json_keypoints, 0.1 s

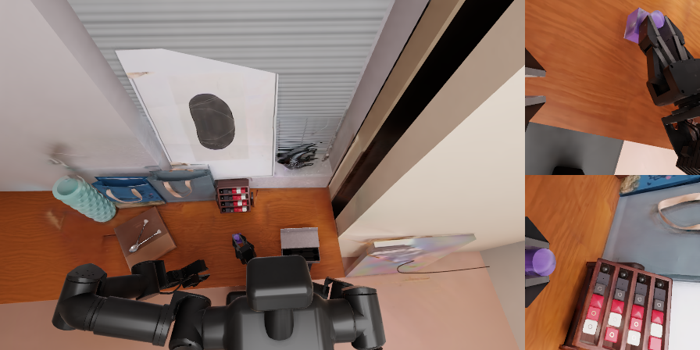R 334 148 99, 81 45 -36, 49 -87 0, 27. L 183 293 133, 18 -49 -85, -94 -33 -1, 19. Camera 52 33 1358, 45 -2 -90, -5 -100 -1
{"right": {"points": [236.4, 93.6, 142.6, 322.7, 168.3, 98.9, 345.4, 127.5, 99.0]}, "left": {"points": [161.8, 351.7, 235.2, 164.7, 286.2, 132.8, 201.7, 299.2, 133.0]}}

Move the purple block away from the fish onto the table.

{"right": {"points": [228.7, 103.4, 110.1, 321.0, 166.6, 65.6, 330.8, 149.2, 65.7]}, "left": {"points": [161.8, 351.7, 235.3, 164.0, 285.9, 132.9, 202.1, 299.3, 133.1]}}
